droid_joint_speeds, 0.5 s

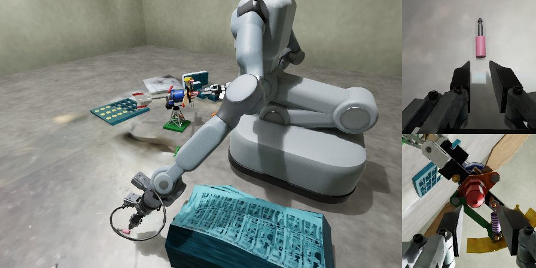R joints -87 50 -11 110 -117 -28 -3, 349 -62 269, 89 42 -17, -17 67 72, 36. L joints 93 -40 -48 -43 -33 6 31, 175 788 59, 47 22 -85, 18 -97 -15, 20. Camera -277 1069 770, 41 -73 -54, -87 -49 1

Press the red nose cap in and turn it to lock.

[0.10, 0.08, -0.01, -0.11, 0.02, 0.02, 0.05, 0.64, 0.00, 0.00, 0.00, 0.00, 0.00, 0.00, 0.00, 0.80]
